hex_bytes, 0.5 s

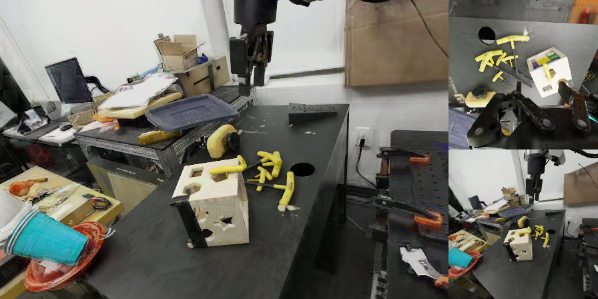R 28 129 473, -20 98 4, -48 -6 -87, 67. Camera 440, -11 47 88, 98 22 0

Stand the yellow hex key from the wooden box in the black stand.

69D9AEA5181E901615731
